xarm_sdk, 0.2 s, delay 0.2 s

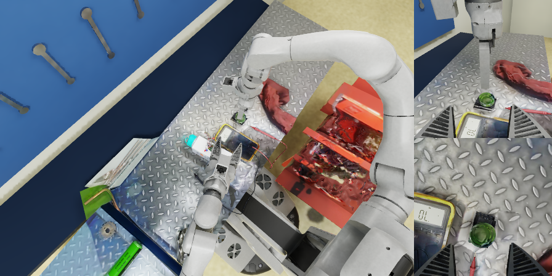R 497 -257 130, 0 -1 -100, 42 -91 1, 69. L 426 -88 203, 36 -79 -50, -91 -42 0, 70. Camera 306 162 1164, 20 -21 -96, -73 -68 0
right.set_servo_cartesian([497.2, -257.3, 129.5, 179.5, 0.3, 24.7])
right.set_gripper_position(487)
left.set_servo_cartesian([426.4, -88.3, 203.5, -179.5, -60.3, -65.7])
left.set_gripper_position(498)

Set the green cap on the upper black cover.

finish()
